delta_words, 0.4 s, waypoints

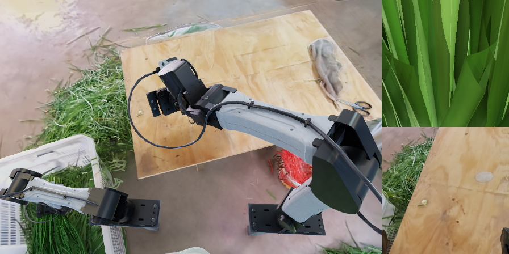R -93 540 400, -47 62 63, 86 16 49, 98. L -681 1066 156, -69 72 -7, 68 67 28, 92. Camera 1220, -4 88 47, 100 4 0

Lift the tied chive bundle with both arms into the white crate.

R right 28 down 37 near 18 tipnear 6 tipright 9 open 1 L right 8 down 7 near 22 tipaway 2 ccw 6 tipleft 1 close 32
